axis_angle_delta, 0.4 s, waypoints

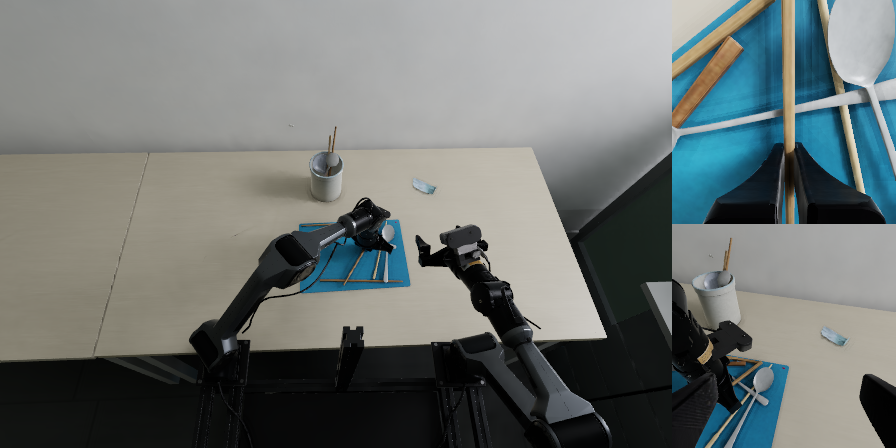R 252 -233 245, 87 23 -44, 26 -97 1, 100. L 336 -77 18, 11 -6 -99, -49 -87 0, 6. Camera -188 39 1046, 51 -2 -86, 0 -100 2

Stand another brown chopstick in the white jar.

right position: 0.0 0.0 0.0; rotation: 0.69 -0.50 -0.53 0.1; gripper: 10.0
left position: 0.1 -0.1 6.5; rotation: -0.76 -0.65 0.04 2.2; gripper: 0.0
